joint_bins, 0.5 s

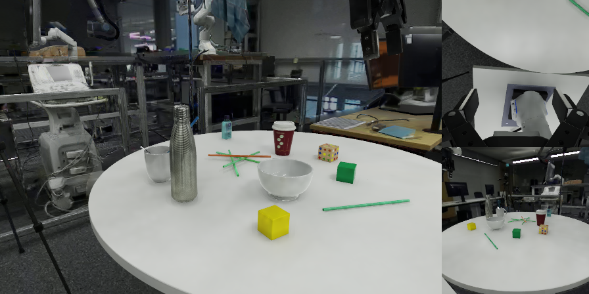R joints 9 -23 14 -130 4 96 12, 346 155 365, -18 -11 -98, 16 -98 9, 88. Camera 77 622 363, 81 -51 -29, -53 -85 0

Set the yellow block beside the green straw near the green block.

127 175 134 130 122 186 147 255
